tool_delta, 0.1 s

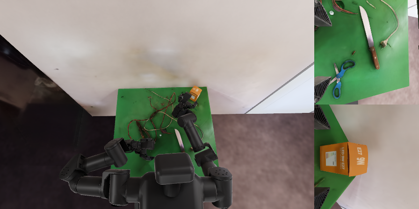R 258 1228 579, 50 55 67, 80 0 -60, 99. L -34 1150 162, 57 82 -1, -2 0 -100, 89. Camera 1361, -1 92 39, 100 1 0

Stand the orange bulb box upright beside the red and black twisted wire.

R501500501500500500499 L500500500500500500499
